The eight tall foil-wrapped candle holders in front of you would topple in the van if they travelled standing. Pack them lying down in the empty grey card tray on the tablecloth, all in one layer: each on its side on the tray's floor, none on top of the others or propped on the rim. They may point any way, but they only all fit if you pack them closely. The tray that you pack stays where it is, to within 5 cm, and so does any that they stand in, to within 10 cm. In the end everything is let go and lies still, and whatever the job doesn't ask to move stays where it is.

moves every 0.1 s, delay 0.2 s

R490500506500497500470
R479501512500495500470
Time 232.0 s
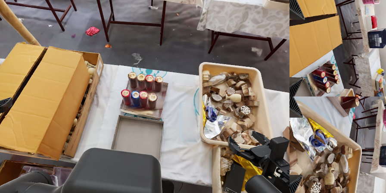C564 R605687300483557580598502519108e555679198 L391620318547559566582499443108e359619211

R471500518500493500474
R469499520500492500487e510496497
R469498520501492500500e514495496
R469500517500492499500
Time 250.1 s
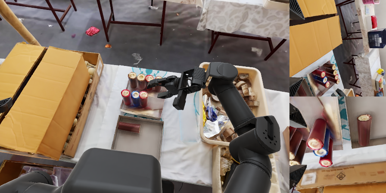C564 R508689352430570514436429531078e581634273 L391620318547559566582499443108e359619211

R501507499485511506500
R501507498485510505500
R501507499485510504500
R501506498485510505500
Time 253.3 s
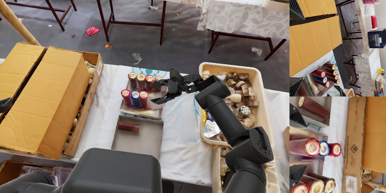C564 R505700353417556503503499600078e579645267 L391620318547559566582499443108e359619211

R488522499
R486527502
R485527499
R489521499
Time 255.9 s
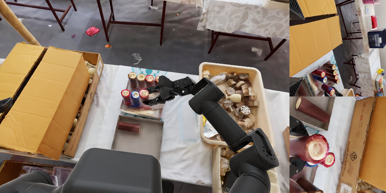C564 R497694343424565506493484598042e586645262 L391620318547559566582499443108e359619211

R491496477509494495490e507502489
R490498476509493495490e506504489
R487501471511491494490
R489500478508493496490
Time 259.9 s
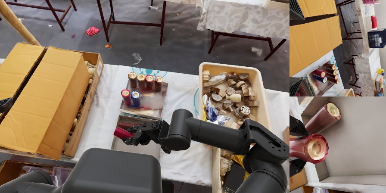C564 R477707298439578513465488407042e588634266 L391620318547559566582499443108e359619211

R499501501507486494490
R500501500505490495490
R500500500502495497490
hold
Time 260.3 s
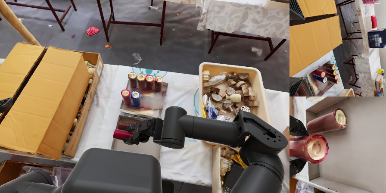C564 R476708298444582508483499401042e585630271 L391620318547559566582499443108e359619211

Re500504499
Re500504498
hold
hold
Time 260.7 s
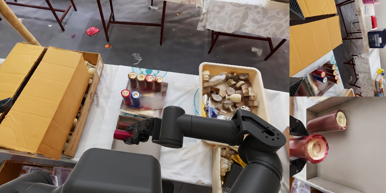C564 R477708298445583508485499401042e584630272 L391620318547559566582499443108e359619211

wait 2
R500506497
R499513492501499500490
R499522492
R500527495
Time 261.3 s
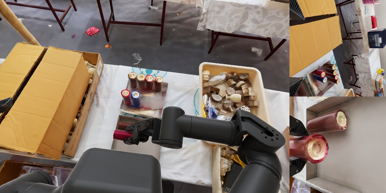C564 R476710298445583509485500401042e584632271 L391620318547559566582499443108e359619211

R501529497
R500529497
R498523497
R496517497
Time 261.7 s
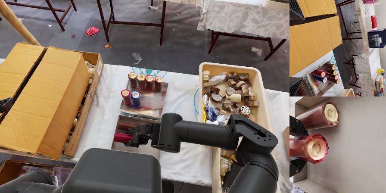C564 R476720297444583509486501401042e583636270 L391620318547559566582499443108e359619211

R496510498
R498507499
R499504500499500500514
R500503499499500500508
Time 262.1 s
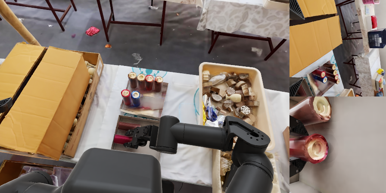C564 R474725297445583508485500401042e581638270 L391620318547559566582499443108e359619211

R500501499500500500506
R501500500
R502497509
R504494517
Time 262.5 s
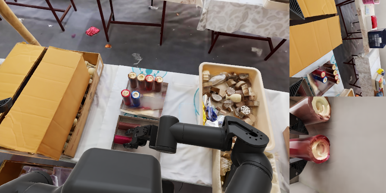C564 R474725297444583508486500401050e581638271 L391620318547559566582499443108e359619211

R505489527
R505485530
R504472524
R503460516
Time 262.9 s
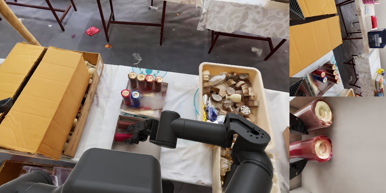C564 R476721304444583507486499401050e581635272 L391620318547559566582499443108e359619211

R501457510497502504529
R502459508494505507529
R506462512491508509521
R508461516489509511508
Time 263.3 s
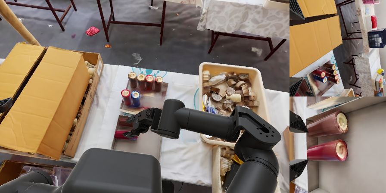C564 R476705308440580504483492402071e583629273 L391620318547559566582499443108e359619211

R512466524489511511500
R514471527490512510500
R515478528490513510500
R515483528490513510500
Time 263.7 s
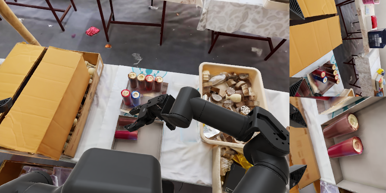C564 R479691315429570501472473408078e588627270 L391620318547559566582499443108e359619211

R515489527489514510500
R515492526490515510500
R515497524490515509500
R514500523490515509500
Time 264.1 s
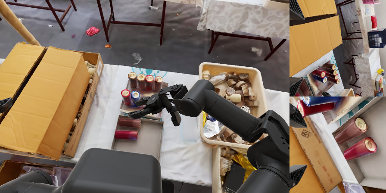C564 R484684326419558506461454420078e590628267 L391620318547559566582499443108e359619211

R512501521491515509500
R512504519491515508500
R511505517491515508500
R511506516490515509500e502517487
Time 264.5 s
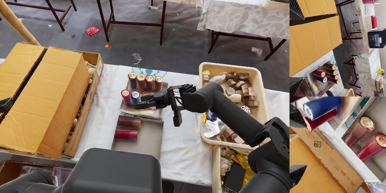C564 R488684335414549516453438437078e592632263 L391620318547559566582499443108e359619211

R510507513490515509500e501518487
R509507512489514509500
R508507510489513509500
R508508511489514509500
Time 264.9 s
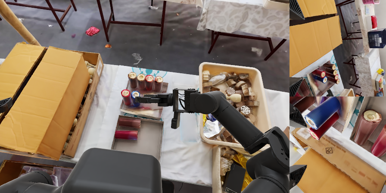C564 R492685341413540528451424457078e592638259 L391620318547559566582499443108e359619211

R507509508488513509500
R507509506488512508500
R506508506487512508500
R505508504487512509500
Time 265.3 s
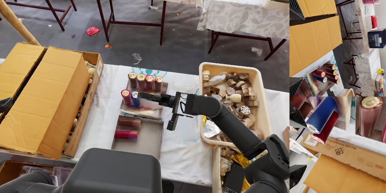C564 R494686345414534539456412479078e593642255 L391620318547559566582499443108e359619211

R504507503487511509500
R503507502487511509500
R502506502487510509500
R502507500486509509500
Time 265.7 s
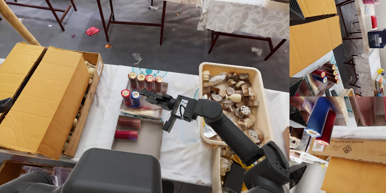C564 R495688348417530547468405504078e592646251 L391620318547559566582499443108e359619211

R502506501486510509500
R502505500486509509500e497513487
R501505498485508509500
R500504500485509509500
